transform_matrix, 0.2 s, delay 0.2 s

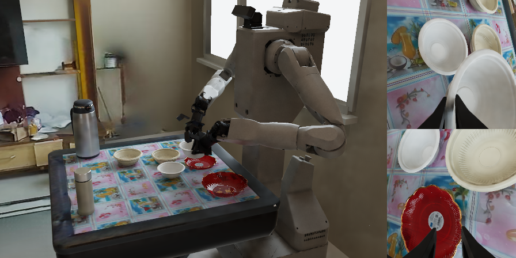R 362 -121 111, 47 49 -74, 15 -87 -48, 27. L 435 132 153, 38 -63 -68, -25 -78 58, 9. Camera 999 1707 874, -32 -88 -34, -94 34 0
right matrix: 0.871 0.154 0.466 0.362 -0.108 -0.865 0.489 -0.121 0.479 -0.477 -0.737 0.111; gripper: 0.027
left matrix: 0.891 -0.249 0.378 0.435 0.050 -0.777 -0.628 0.132 0.450 0.579 -0.680 0.153; gripper: 0.009

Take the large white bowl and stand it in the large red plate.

right matrix: 0.868 0.156 0.471 0.334 -0.088 -0.886 0.455 -0.120 0.489 -0.437 -0.755 0.062
left matrix: 0.899 -0.359 0.250 0.393 -0.105 -0.731 -0.674 0.258 0.425 0.580 -0.695 0.133; gripper: 0.008
